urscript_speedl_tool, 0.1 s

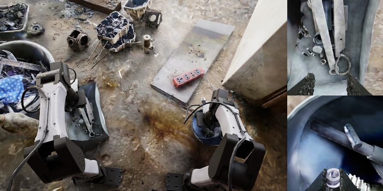R 302 831 196, 0 100 -3, 100 0 -4, 15. L -276 710 244, -1 100 -1, 96 1 28, 37. Camera 865, 1 92 39, 100 -1 0

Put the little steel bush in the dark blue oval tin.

speedl(in_tool([0.002, 0.005, 0.016, 0.00, 0.00, 0.00]), a=5) # right
rq_move(255) # right
speedl(in_tool([0.000, 0.000, 0.000, 0.00, 0.00, 0.00]), a=5) # left
rq_move(157) # left
